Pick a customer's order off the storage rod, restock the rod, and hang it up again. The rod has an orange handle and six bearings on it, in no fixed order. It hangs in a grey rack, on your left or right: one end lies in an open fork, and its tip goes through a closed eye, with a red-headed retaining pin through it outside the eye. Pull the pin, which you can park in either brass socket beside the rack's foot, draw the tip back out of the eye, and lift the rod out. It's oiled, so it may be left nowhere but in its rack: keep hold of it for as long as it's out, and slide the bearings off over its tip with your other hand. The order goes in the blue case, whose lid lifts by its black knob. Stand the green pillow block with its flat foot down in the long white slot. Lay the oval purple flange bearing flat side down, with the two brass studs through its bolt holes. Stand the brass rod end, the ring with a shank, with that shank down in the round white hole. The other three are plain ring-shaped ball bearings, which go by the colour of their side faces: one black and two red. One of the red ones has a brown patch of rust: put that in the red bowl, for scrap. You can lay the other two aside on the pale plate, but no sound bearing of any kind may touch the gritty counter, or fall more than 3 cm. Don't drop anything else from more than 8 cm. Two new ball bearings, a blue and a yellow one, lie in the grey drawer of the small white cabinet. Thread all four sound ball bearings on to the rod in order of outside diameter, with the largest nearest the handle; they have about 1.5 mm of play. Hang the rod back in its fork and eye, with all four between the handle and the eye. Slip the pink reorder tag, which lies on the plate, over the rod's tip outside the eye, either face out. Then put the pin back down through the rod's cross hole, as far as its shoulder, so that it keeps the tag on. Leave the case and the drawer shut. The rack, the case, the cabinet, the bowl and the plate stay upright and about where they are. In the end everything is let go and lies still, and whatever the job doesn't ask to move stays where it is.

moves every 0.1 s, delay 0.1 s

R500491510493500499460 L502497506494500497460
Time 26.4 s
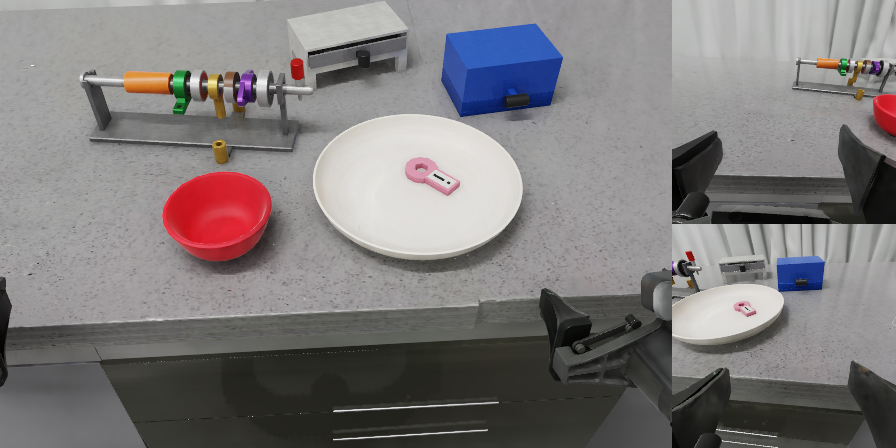C546 R559601342476524594597503524100 L417600329495518598600495506100

R499482520486501498460 L504493511487501494460
R500472530484501498464 L507489516483501490475
R501462538487502498483 L511479520485502487494
R502463542491501498494 L512480524486501486500
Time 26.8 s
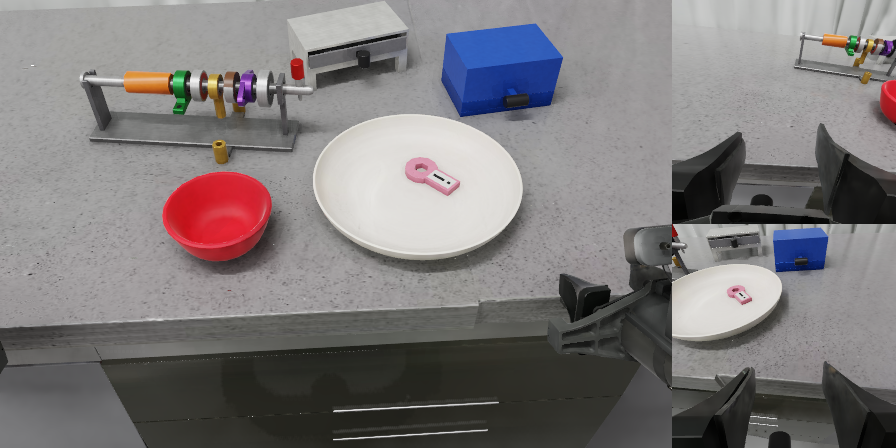C546 R558600348478544587597505522051 L418602332497538592599489508061

R503466544493501498500 L511482526487500486500
R502473536496500499500 L509483522491500488500
R501475536498500499500 L510482523492499488500
R501476539498500499500 L512482527491498487500
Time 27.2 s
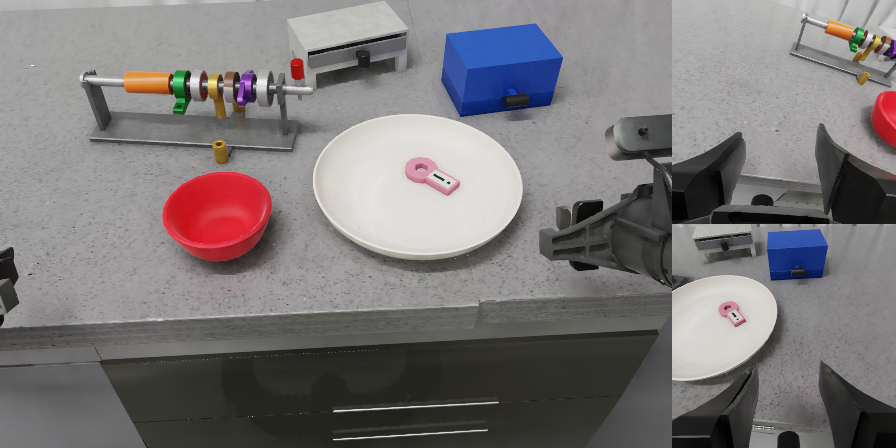C546 R558595359480551584598504521051 L421602337501551586597478512061

R501477534 L511483524493499489500
R502477537500501500500 L513482527494497488500
R503477541 L516482529494495486500
R503478536502500499500 L515482526495495486500
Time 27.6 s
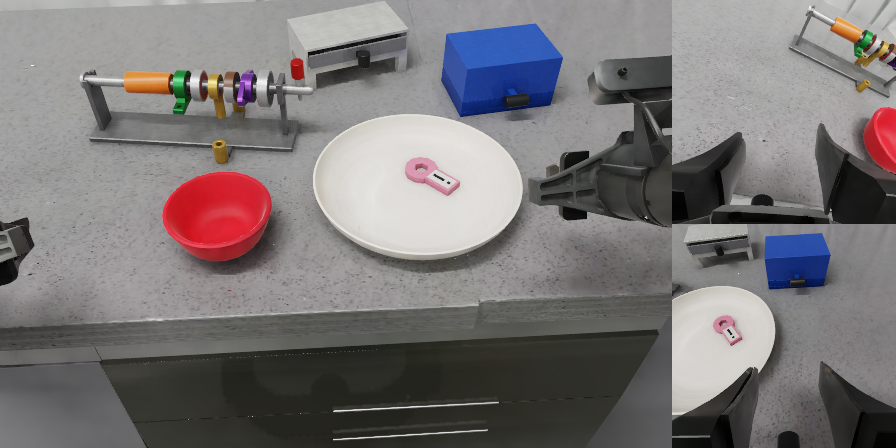C546 R558592370480556580598505521051 L424600345505561579592466520061

R503478539502500499500 L514481528496494487500
R503477543 L516480531495493486500
R502478537503501500500 L515480527496493487500
R502480538503500500500 L515480529497492487500
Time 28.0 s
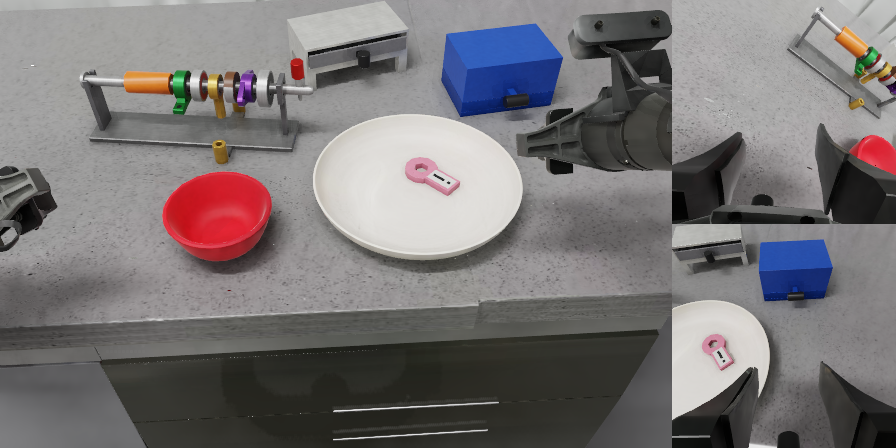C546 R557592382481560578598504521051 L427599354507567574583455532061

R502482542503500500500 L517480531497491486500
R502482536504500499500 L515479527499493488500
R502485537504500499500 L515478528499492488500
R502488540503500499500 L516477530499491487500
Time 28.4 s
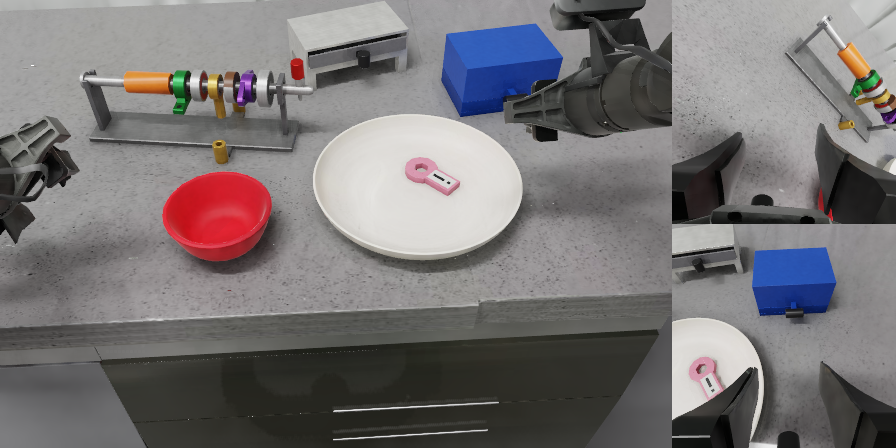C546 R557594393481562576598504521051 L431598362508570571573448543061

R502486535504500500500 L515478525499492488500
R502491534503499499500 L515477526500491488500
R501496535502499499500 L516476529500490487500
R501493530 L514476525501491489500
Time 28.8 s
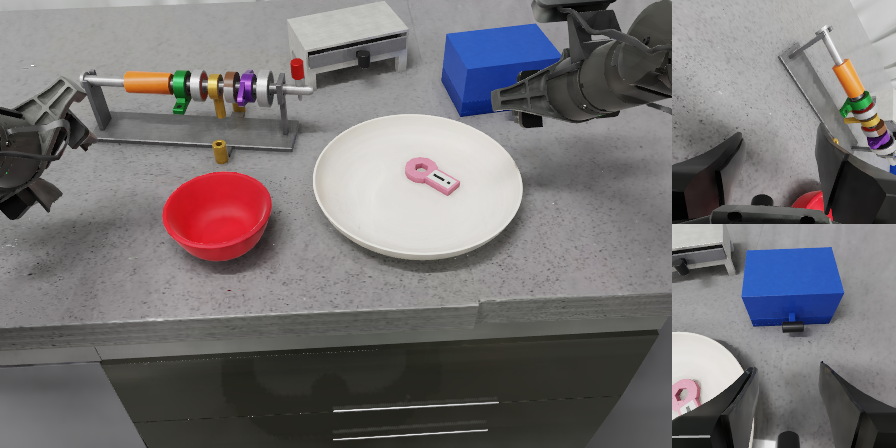C546 R557600403481566573597504522051 L435598371509572569560441554061

R501498526502499500500 L514475526501490488500
R500502525501499500500 L515475528501489487500
R500497522 L514474524502491489500
R500486515504500500500 L515474526502489488500
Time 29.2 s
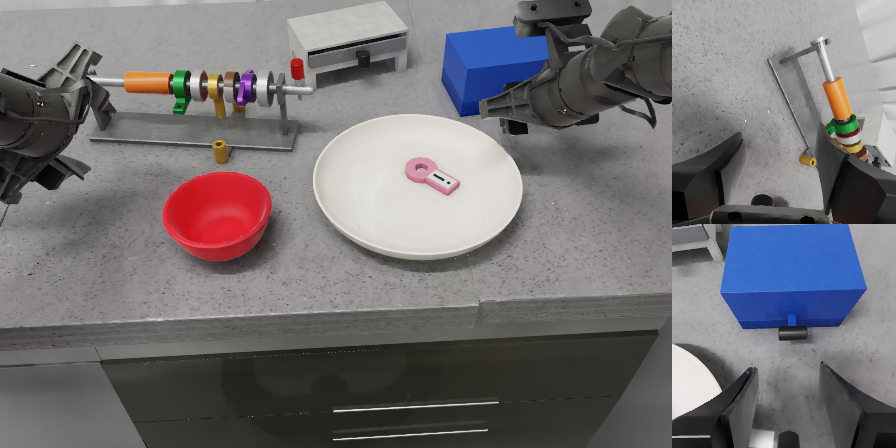C546 R556611409481571568597505523051 L439597380509573567543436564061

R500475510506499500500 L516473530502488486500
R500469508507499501500 L512473523503491489500
R500469507507499500500 L511473521503491490500
R500470506507500501500 L511474520503491490500
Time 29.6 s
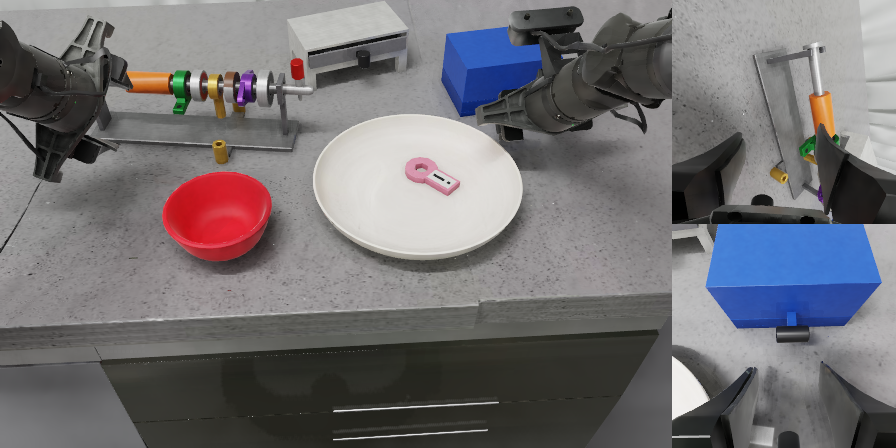C546 R556612410481571568597504523051 L442597387509574567529434569061

R501470506506500501500 L511473521503490490500
R501474504506500500500 L509472514504493493500
R500481502504500501500 L507472511504495494500
R499490500 L506473510505496495500
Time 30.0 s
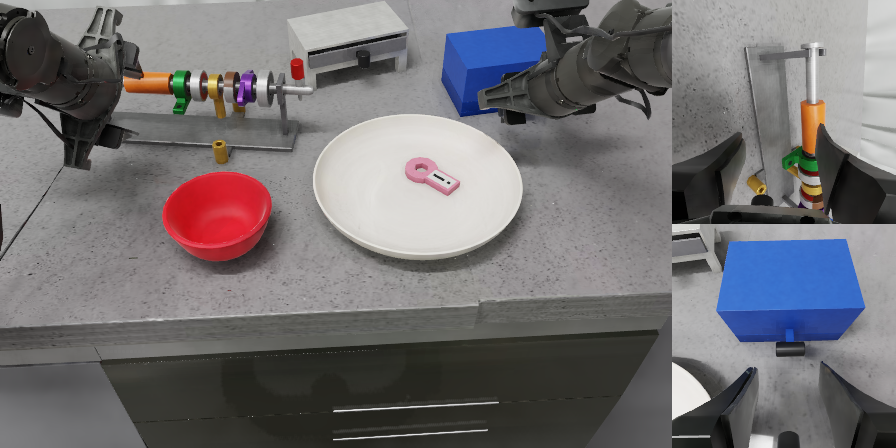C546 R556606412480567571597504523051 L445599393508575566516434573061

R499497500 L506473510505496495500
R500500500 L505472509505496495500
L506470509505496495500
L506469509505496495500
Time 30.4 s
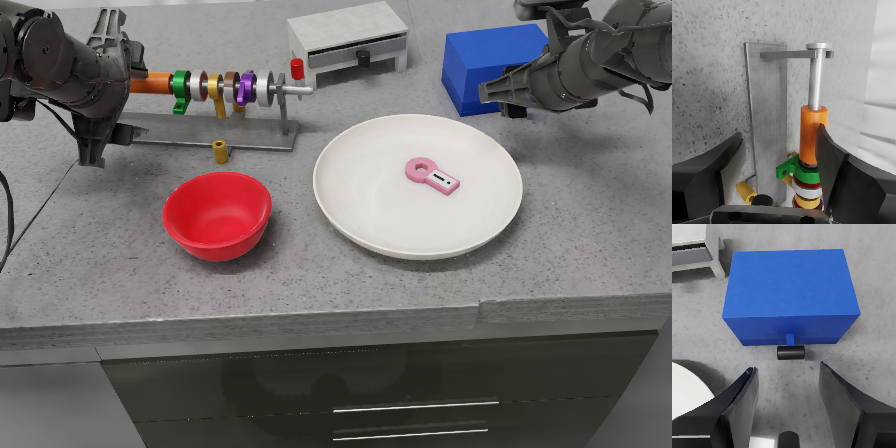C546 R556605412480567572597504524051 L446601397507575565507434575061

L506469508505496496500
L505469505505498497500
L504468503506499498500
L503466501506500499500
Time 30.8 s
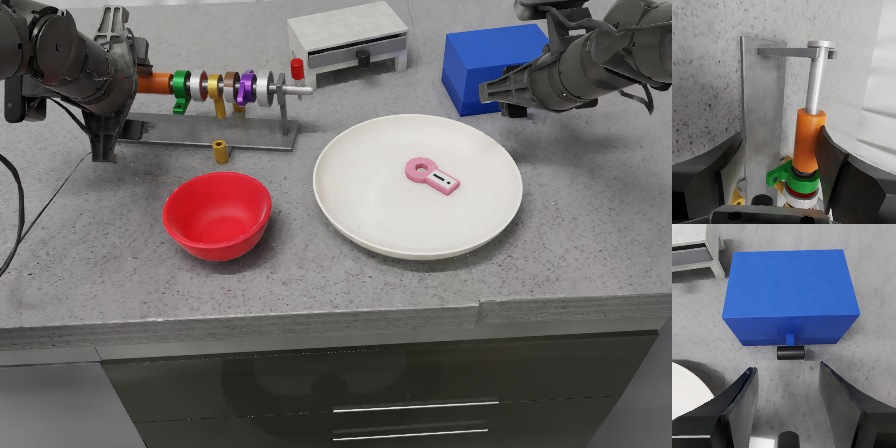C546 R556605412480567572597504524051 L447602399507576565502435576061

L503466500506500499500
L503466500506501499500
L503466500506501499500
L502470499506501500500
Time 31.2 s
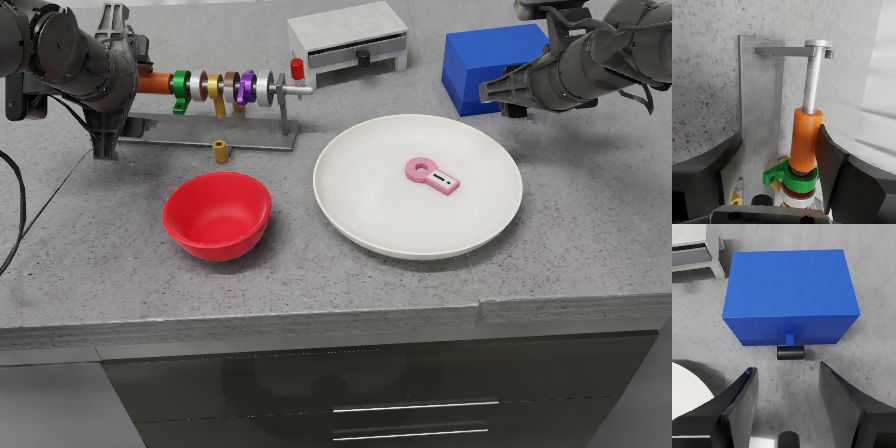C546 R556605412480567572597504524051 L447600400506575565501434575061

L502477499504501500500
L501487499
L499495499
hold
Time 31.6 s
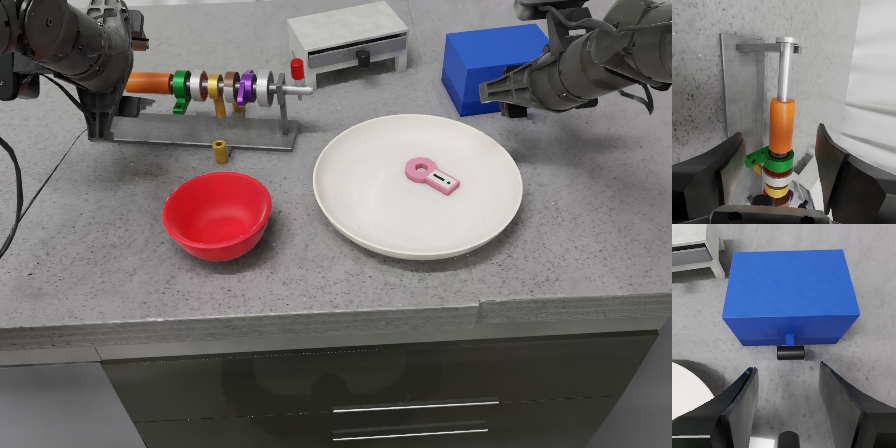C546 R556605412480567572597504524051 L448594400507573568502431573061

hold
hold
hold
R500504505 L500509509
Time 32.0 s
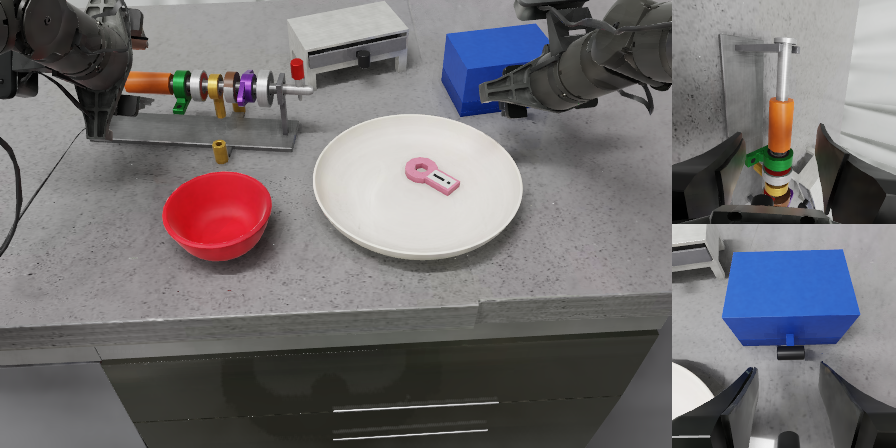C546 R556605412480567572597504524051 L448593400507573569502431573061

R501508509 L500516516
R501509508 L500516516
R501510509 L501517517501500499500
R502508509 L500515517
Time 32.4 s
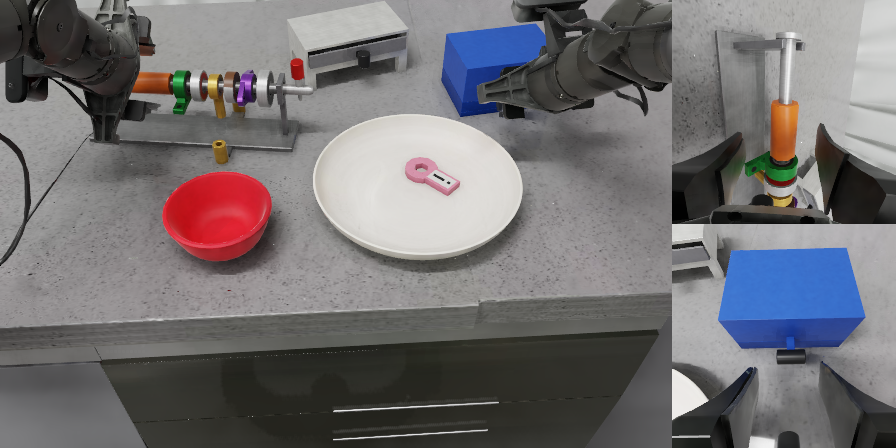C546 R556607414479567571597505524051 L448598402507573568504432573061

R502507509 L500512517
R502506508 L500510516
R501505506 L499507513
R501505507 L499504509
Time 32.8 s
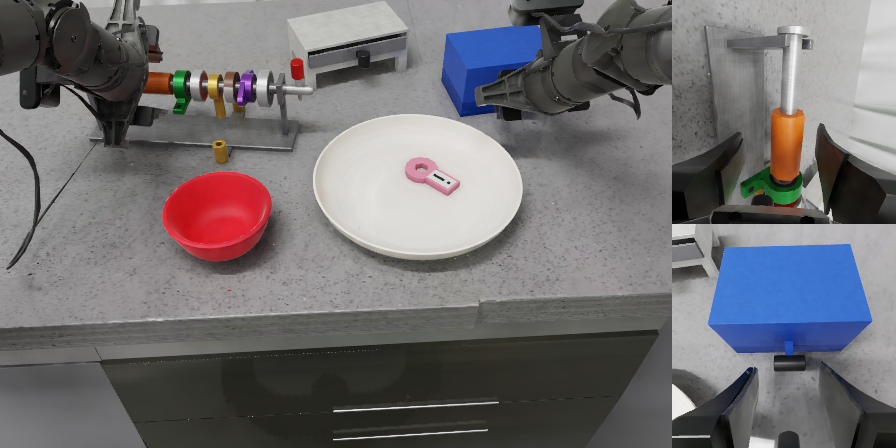C546 R556609416479567571597505524051 L449602406507573568504432573061

R501505507 L498501506
R501506508 L498500505
R501506508 L498500505
R501505507 L498500505
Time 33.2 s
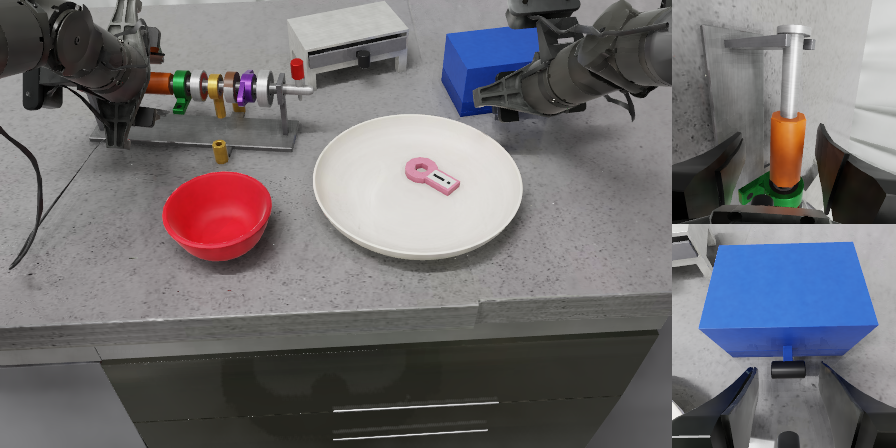C546 R556611418479567571597505524051 L449602407507573568504432573061

R501503505 L499500504
R501501503 L500500502
R501499502
R501499501
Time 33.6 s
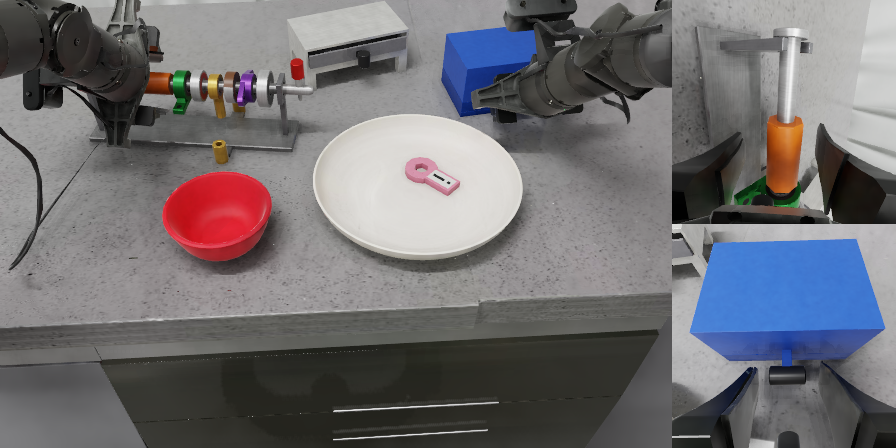C546 R556612419479567571597505524051 L448602408508572569503431572061

L500499500501500499474
L500500500500500499474
L500500500500500499486
hold
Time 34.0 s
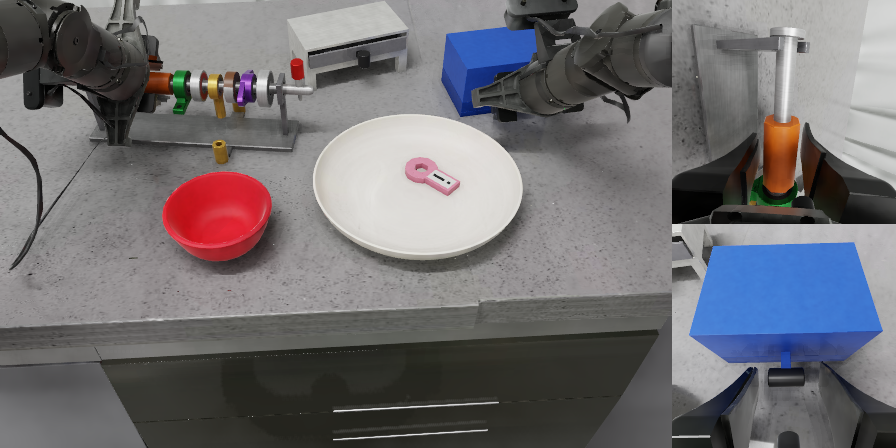C546 R556611420479567572597504524051 L448602408508572569502431572036

hold
hold
hold
R500501500500500499484 L499501499500500500466
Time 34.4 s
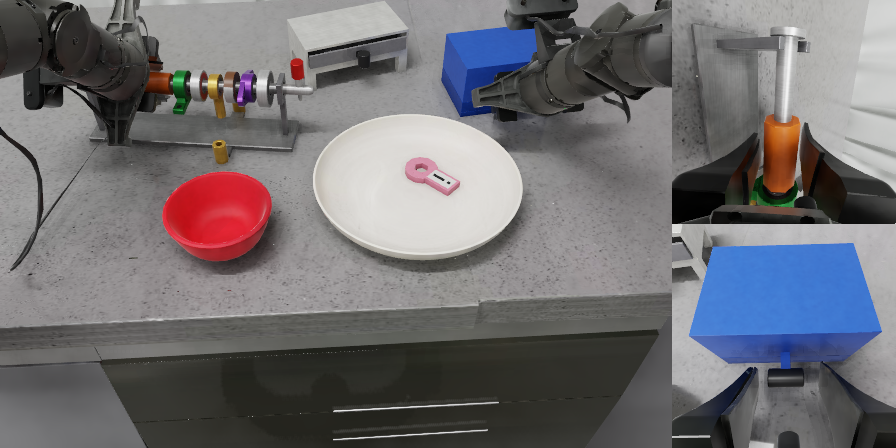C546 R556611420479566572597504524051 L448602408508572569502431572035

R500501500500500499484 L499501499500500500466
R500501500499500499492 L500501499500500500477
L500501499500500501477
L499500499500500501477
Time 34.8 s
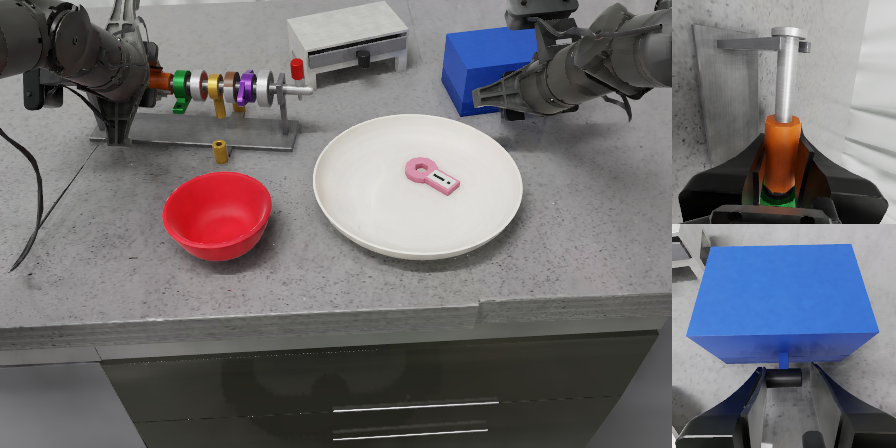C546 R557612420481567572597503523036 L448602408509572569502431572024

R498500500 L500500499
R498500500500500500464
R498500500500500500464
R501500500500500500473
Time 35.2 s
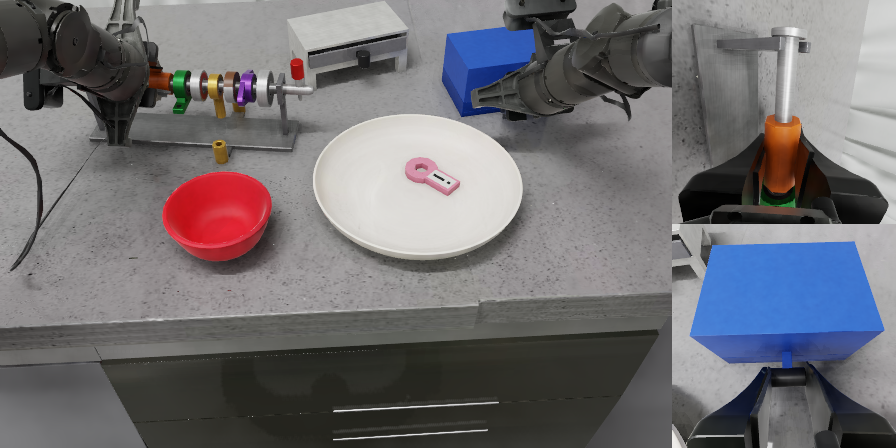C546 R556612420480567572597504523028 L448602408508572569502430572024

R501500500500500500473
R500500500500500500473
hold
hold
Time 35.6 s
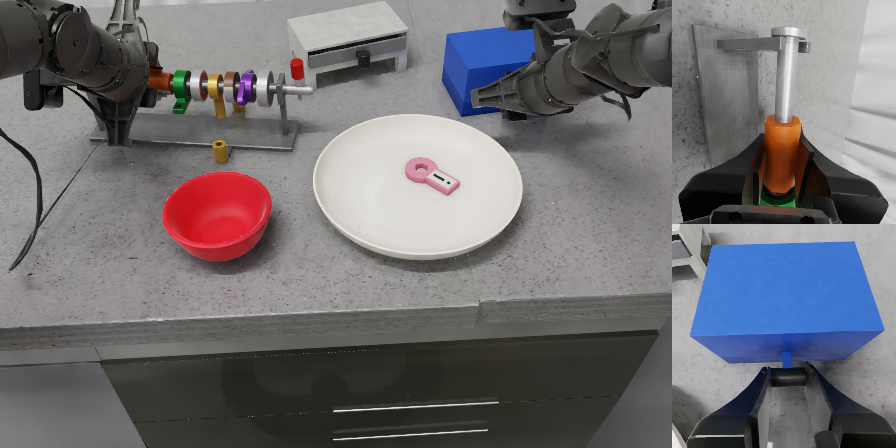C546 R556612420480567572597504523028 L448602408508572569502430572024

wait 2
R501489500503500500490
R500478500505500501490
R500469503507500501490
R500463506509500501490
R499461510510500502490
R498461513510500501490
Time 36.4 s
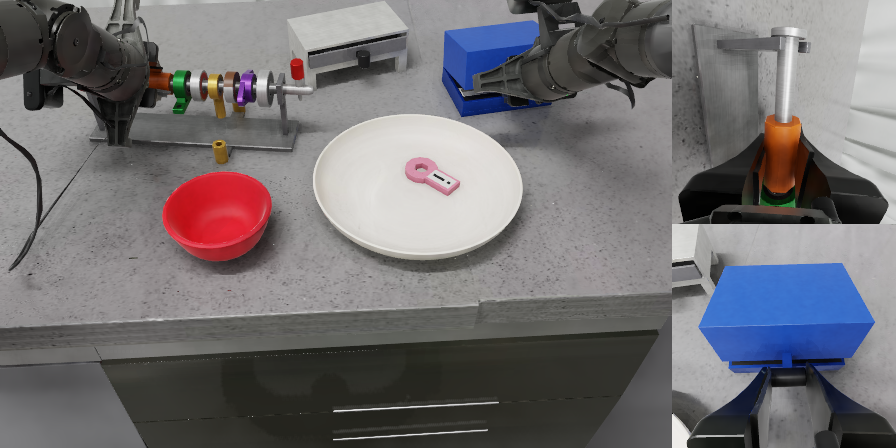C546 R556605421480563575597503524028 L448602408508572569502430572024

R498463517510500501490
R497465520510500501490
R497468523510500501490
R497471525510500501490
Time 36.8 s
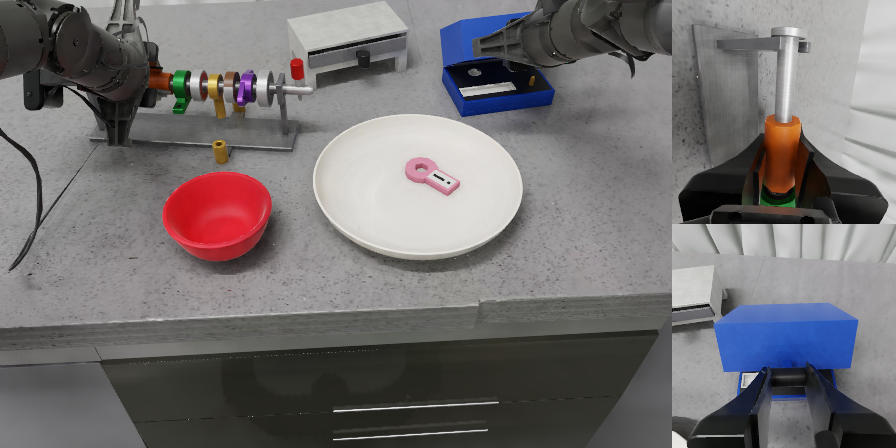C546 R555593428478554581597503524028 L448602408508572569502430572024

R496474527509501501490
R496477528510501501490
R497483520507501501490
R498487519507501501490
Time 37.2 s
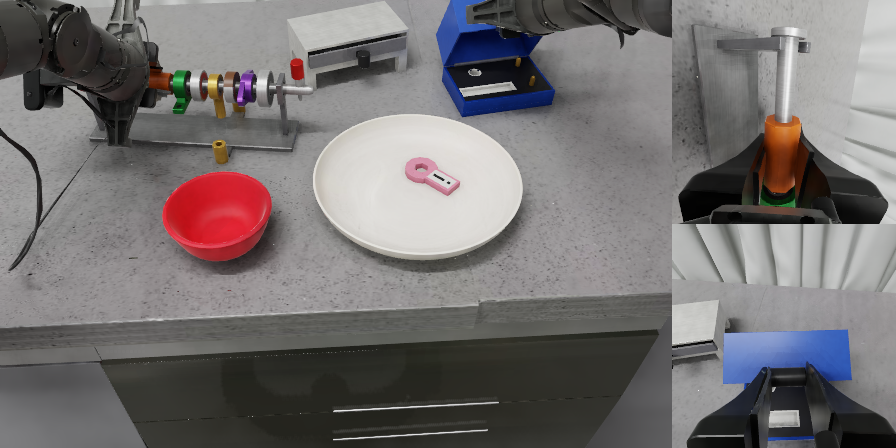C546 R553588435477549584597502525028 L448602408508572569502430572024

R498489519507501501490
R498490519507501501490
R499492513505501501490
R499494511504501501490
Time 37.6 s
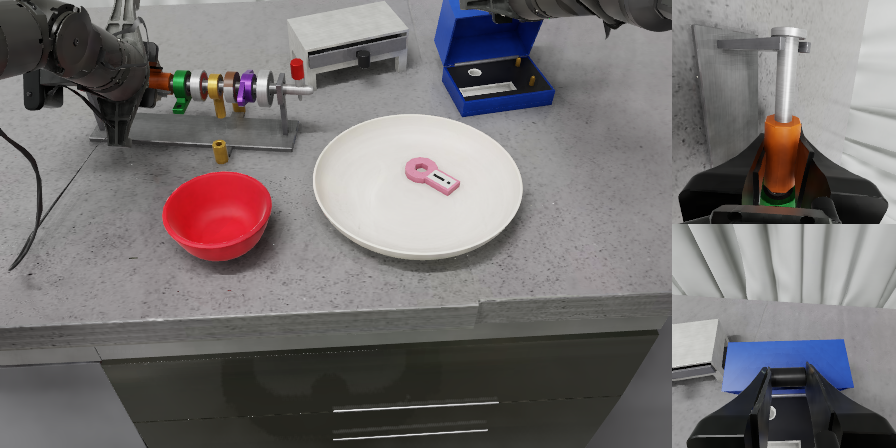C546 R552585442477543587597502525028 L448602408508572569502430572024

R499495510504501500490
R499496510504501500490
R499496509504501501490
R499497509504500500490
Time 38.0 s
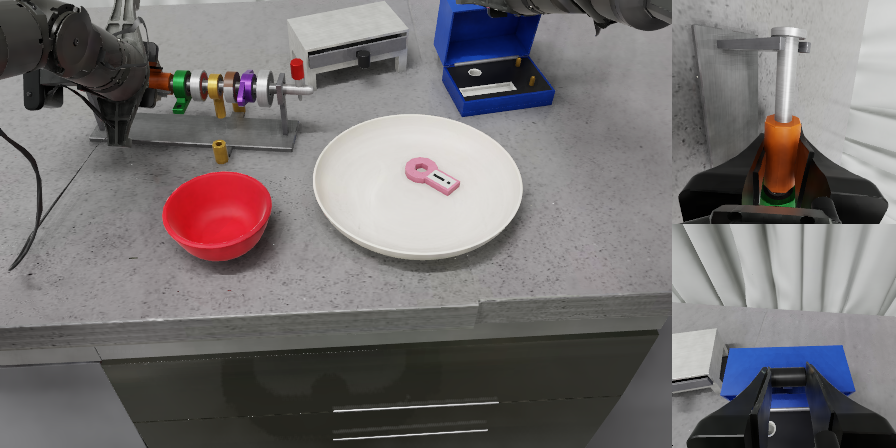C546 R552585445477541588597502524028 L448602408508572569502430572024

R499497509503500500490
R500498506
R500498503
R500497500
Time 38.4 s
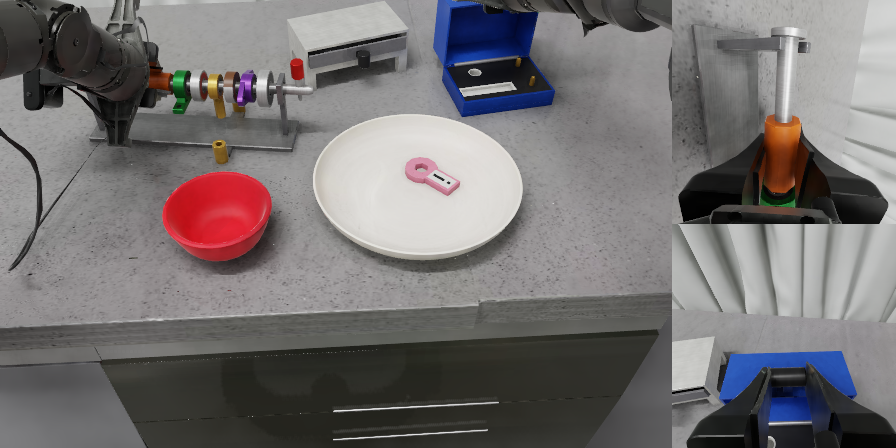C546 R551585448477538590597502524028 L448602408508572569502430572024

R501497499
R501497499
R500497499
R500498499
R500498499501500500521
R501498499501500500521
R501498499501500500517
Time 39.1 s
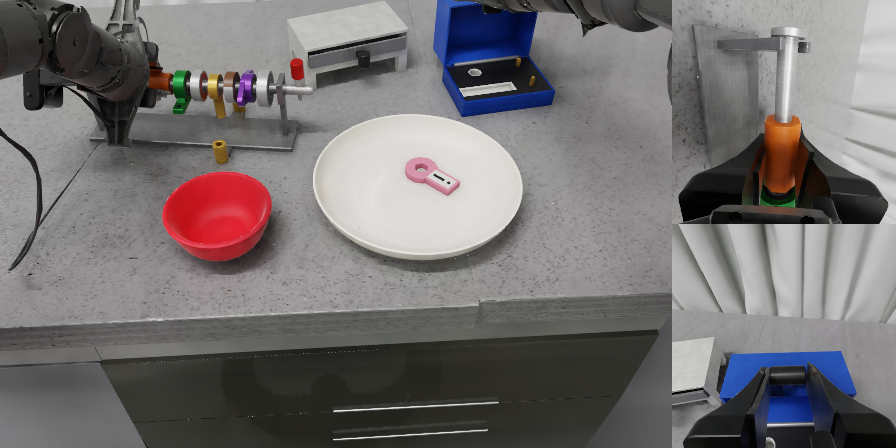C546 R551585448477538590597501525045 L448602408508572569502430572024

R501497499
R501497499
R500497500
R500497500
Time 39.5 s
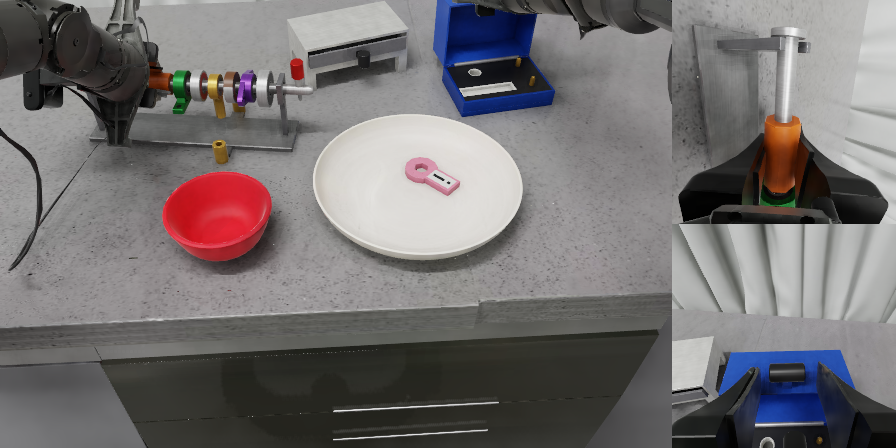C546 R551585448477538590597501525047 L448602408508572569502430572024

R500497500
R500497500
R499497500
R499498500
R500498500
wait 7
R501494486
R503489472
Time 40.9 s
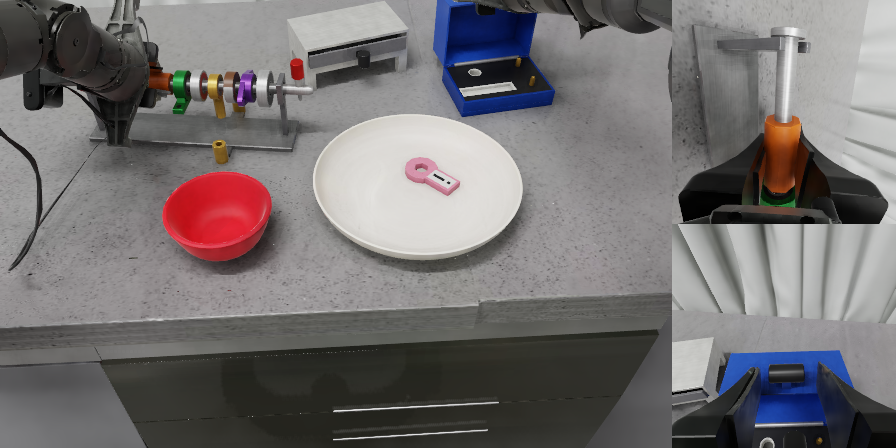C546 R551585447477537590597501524047 L448602408508572569502430572024

R494488465498498499500
R484489465496495499500
R478495468494494499500
R468502470493492499500
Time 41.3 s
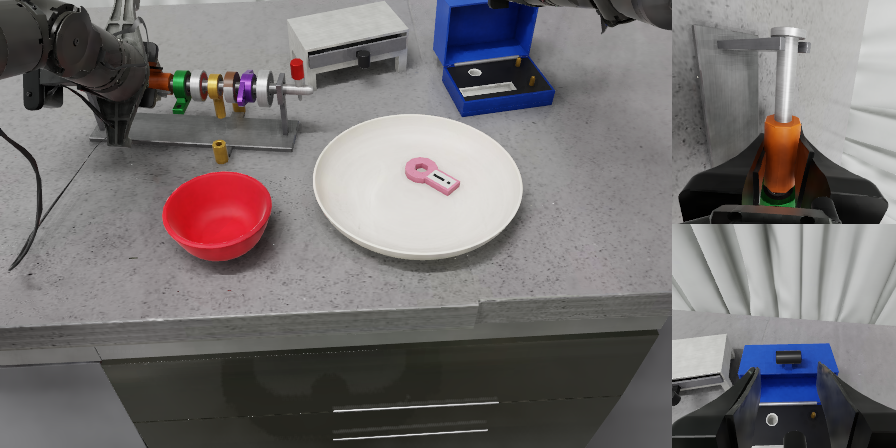C546 R551576436475537589596500526047 L448602408508572569502430572024

R461507472492491498500
R461509476492492499500
R461509478492493498481
R461509479493493498481
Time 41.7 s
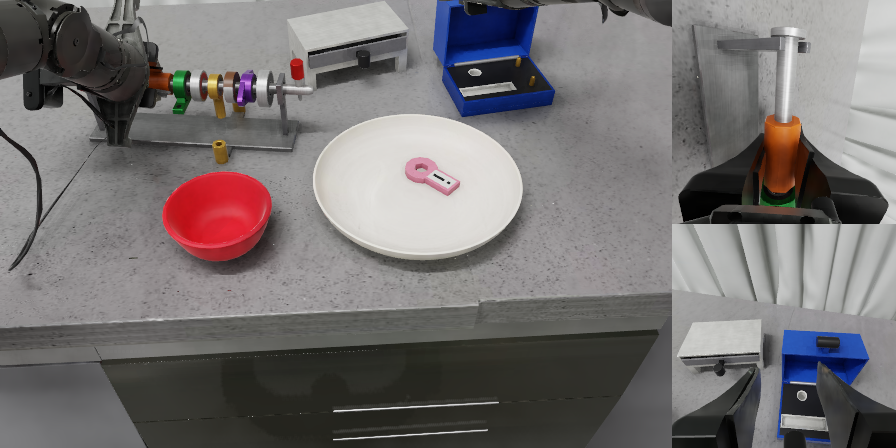C546 R539575426468543584594500535039 L448602408508572569502430572024

R462510481493494498489
R461511482493494498500
R459511483493494499500
R461510485494494498500
